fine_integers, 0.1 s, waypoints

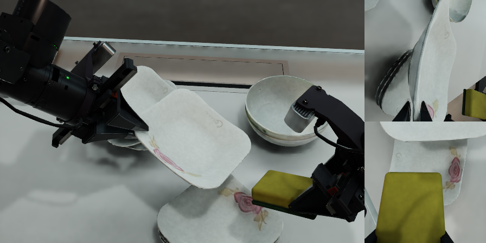R 255 -156 187, 4 55 -83, 81 -51 -29, 47. L 347 65 183, 19 -71 -68, 10 -67 74, 9. Camera -25 -28 609, 67 5 -74, 8 -100 0
25511,-15625,18670,-23333,-11739,-4053,4711,34749,6457,18294,23083,2160,1753,895

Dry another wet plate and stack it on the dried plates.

25791,-15315,18615,-23491,-11637,-4211,238,33351,5382,19278,23173,1893,1787,0
